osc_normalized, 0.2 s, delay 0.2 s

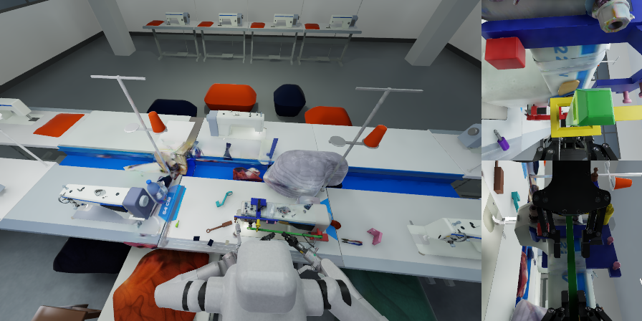R 278 -163 180, 67 74 3, -2 -2 100, 10. L 273 -94 182, 51 -86 -2, 0 -2 100, 27. Camera -42 72 1210, 64 0 -77, -1 -100 -1

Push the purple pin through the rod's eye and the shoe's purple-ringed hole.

[0.000, 0.000, 0.000, 0.000, 0.000, 0.000, 1.00, 0.021, 0.004, -0.001, 0.000, 0.000, 0.000, 0.21]
